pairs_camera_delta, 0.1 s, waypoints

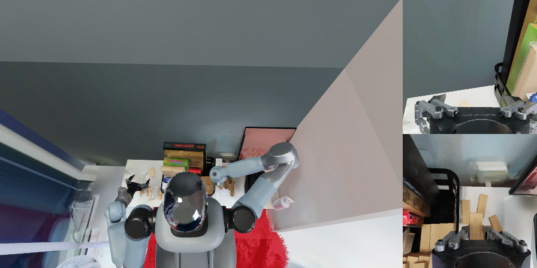R 127 270 1332, 11 18 98, 99 -1 -11, 23. L -382 276 1251, 20 -41 89, 97 21 -12, 104. Camera 1445, -1 -50 -87

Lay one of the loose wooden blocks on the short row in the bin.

R: position x=-31 y=-5 z=-21 rotation rx=+0.3 ry=+0.3 rz=+1.5 grip=-7
